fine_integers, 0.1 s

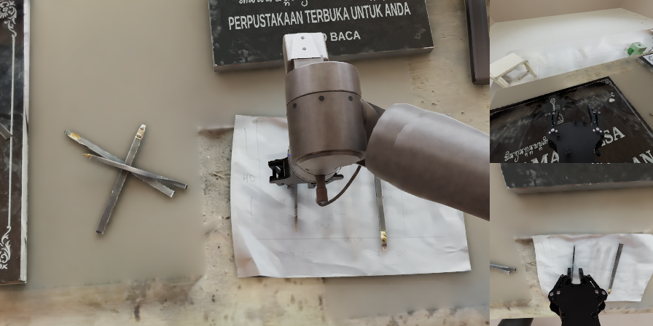R 309 -264 17, -1 -1 -100, -4 -100 1, 19. L 475 342 138, 80 -20 -57, -26 -96 -2, 70. Camera 150 -172 757, 24 -3 -97, -6 -100 1
30859,-26358,1729,31341,-565,-92,1882,47481,34213,13787,26670,-3733,14093,7020

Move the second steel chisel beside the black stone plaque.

30953,-26428,2558,31344,-522,-61,2000,47482,34213,13787,26670,-3733,14093,7020
